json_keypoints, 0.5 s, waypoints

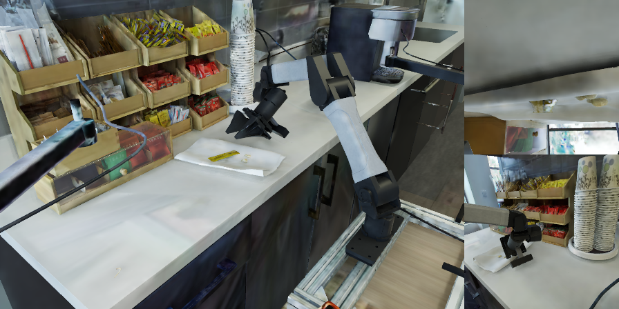R 458 -15 73, 20 74 -64, -96 27 2, 44. Camera -181 747 533, 57 -67 -47, -76 -65 0
{"arm": {"points": [434.2, -104.2, 150.2, 488.9, -24.1, 72.7, 427.3, -6.6, 73.7]}}

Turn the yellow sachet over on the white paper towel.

{"arm": {"points": [417.9, -116.6, 185.2, 481.4, -43.2, 108.2, 425.0, -18.9, 109.4]}}
